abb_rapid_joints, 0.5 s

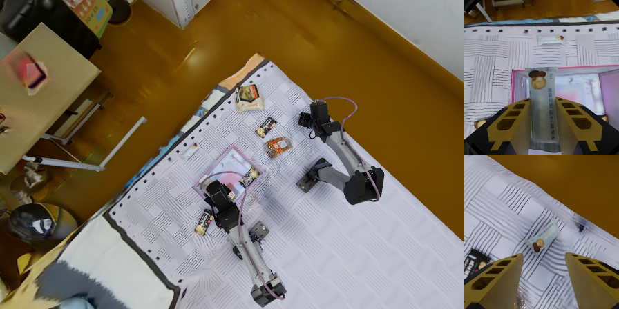R joints -29 71 41 -34 12 24, 226 -396 94, 27 -40 -88, -82 -57 0, 61. L joints -14 74 55 -39 -9 -13, 322 174 160, 56 1 -83, 3 -100 0, 29. Camera 281 84 1085, 9 -8 -99, -70 -71 0
T_ROB_R: MoveAbsJ [-29.1,70.9,40.5,-33.5,12.3,23.6], vmax, fine, tool0;
T_ROB_R: g_MoveTo 60.6;
T_ROB_L: MoveAbsJ [-14.4,73.6,55.3,-38.9,-8.8,-13.4], vmax, fine, tool0;
T_ROB_L: g_MoveTo 28.6;

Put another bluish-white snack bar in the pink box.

T_ROB_R: MoveAbsJ [-30.4,73.9,42.4,-29.6,14.9,24.6], vmax, fine, tool0;
T_ROB_R: g_MoveTo 60.1;
T_ROB_L: g_MoveTo 24.3;
